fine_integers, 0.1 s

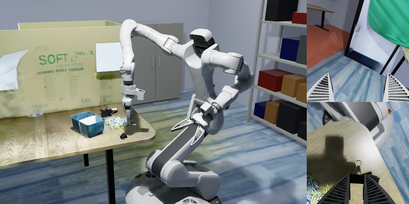R 241 -180 92, 0 0 -100, 66 75 0, 30. L 212 266 156, 93 2 -38, 14 -94 30, 119. Base. Camera 1107 1216 816, -56 -75 -34, -80 60 0
24074,-17954,9177,11164,29328,-1,2979,21245,26606,15597,24311,4385,16445,11904,0,0,0

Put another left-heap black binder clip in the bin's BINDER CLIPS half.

24443,-18561,9877,11287,29300,-18,1260,21233,26596,15598,24308,4389,16443,11904,-8,-2,5
